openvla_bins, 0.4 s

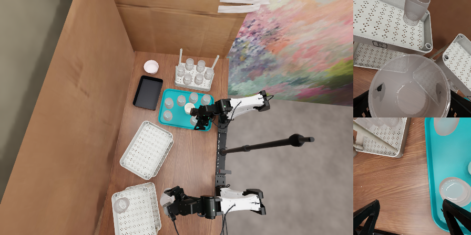R 132 40 1157, -51 46 72, 21 -75 63, 82. L -44 417 895, -77 13 62, -24 -97 -9, 69. Camera 1310, 0 -27 -96

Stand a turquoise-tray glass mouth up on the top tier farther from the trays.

137 114 137 154 149 124 233 118 157 115 101 122 116 146
